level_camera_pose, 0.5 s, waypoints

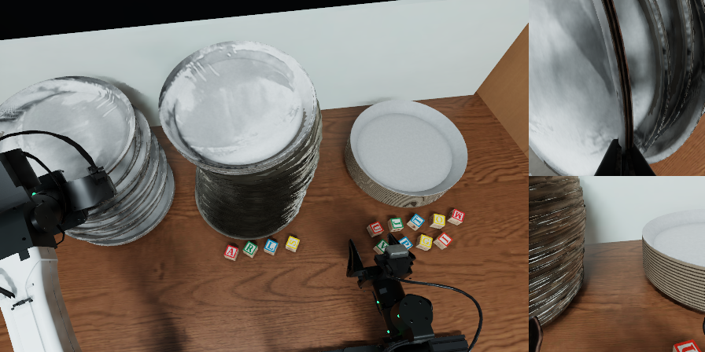R 226 737 214, -17 8 98, 98 6 16, 92. L -396 579 270, -27 76 58, 32 64 -69, 4. Camera 912, -2 89 46, 100 2 0
R556684303483508598598506516092 L401645318473576558532564431004

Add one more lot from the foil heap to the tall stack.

L413616317484567572524574437000
